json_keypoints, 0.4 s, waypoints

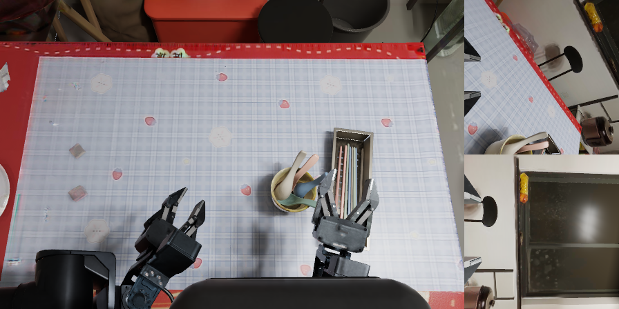R 306 -177 267, 95 -26 15, -26 -97 0, 59. L 268 113 233, 82 -34 -47, -52 -78 -35, 34. Camera 156 33 908, 29 0 -96, 1 -100 0
{"right": {"points": [191.6, -146.5, 248.7, 316.3, -139.4, 267.3, 295.7, -215.5, 267.4]}, "left": {"points": [170.6, 153.4, 289.2, 254.5, 92.2, 223.4, 282.4, 133.8, 242.1]}}

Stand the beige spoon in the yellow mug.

{"right": {"points": [190.5, -154.8, 254.6, 315.5, -146.9, 273.0, 294.5, -224.4, 273.1]}, "left": {"points": [170.7, 153.4, 289.2, 254.5, 92.2, 223.3, 282.6, 134.1, 242.0]}}
